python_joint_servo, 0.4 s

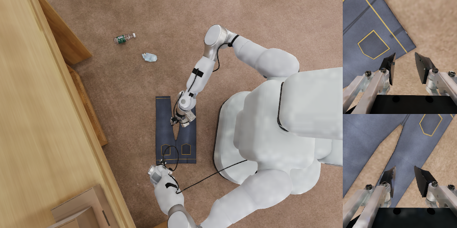R joints -3 55 -72 95 -20 -18 -38, 376 -4 132, 18 35 -92, 65 66 38, 32. L joints -23 -46 108 -83 69 -28 8, 416 270 92, 9 -12 -99, 41 91 -7, 35. Camera 363 163 1441, 3 -17 -98, -98 -19 0
right.servo_j([-0.047, 0.961, -1.251, 1.662, -0.344, -0.307, -0.670])
right.gripper.move(0.032)
left.servo_j([-0.395, -0.808, 1.885, -1.444, 1.206, -0.490, 0.136])
left.gripper.move(0.035)

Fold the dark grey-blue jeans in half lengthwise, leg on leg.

right.servo_j([-0.006, 0.970, -1.194, 1.544, -0.231, -0.339, -0.786])
left.servo_j([-0.426, -0.842, 1.933, -1.462, 1.389, -0.470, 0.063])
